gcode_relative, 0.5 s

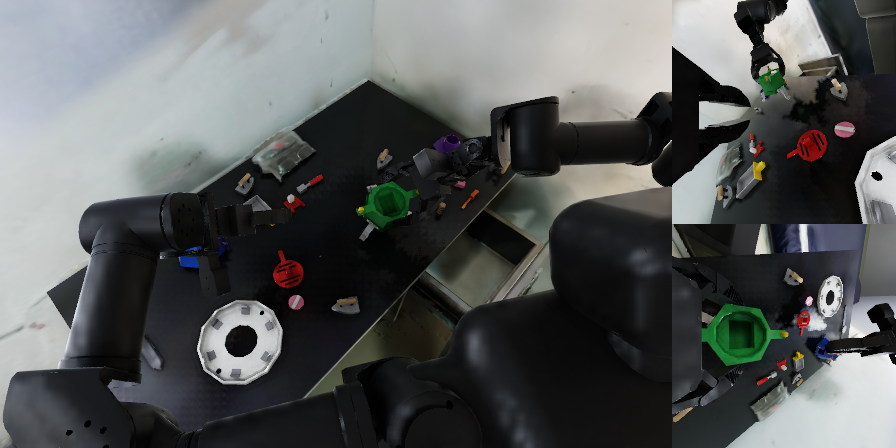R 427 106 99, 11 68 -72, 95 15 28, 84. L 417 335 148, 34 -75 -56, 47 66 -59, 23. Camera -29 326 767, 54 -12 -83, -21 -98 1

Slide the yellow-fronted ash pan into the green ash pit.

T1 G91 G1 X4.1 Y15.0 Z-15.8 A-1.0 B14.3 C-8.1 S42.5
T2 G91 G1 X0.0 Y0.0 Z0.0 A0.0 B0.0 C0.0 S23.7
